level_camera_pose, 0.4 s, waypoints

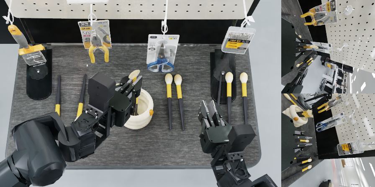R 179 978 374, -19 20 96, 96 23 14, 18. L -13 860 395, 52 34 79, 85 -9 -52, 7. Camera 1143, 0 92 39, 100 0 0
R545745343481520596596523514018 L497715349552534579585491448007

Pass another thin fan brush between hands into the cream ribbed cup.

R560760358498547588599511496019 L496732352546535581588494453000
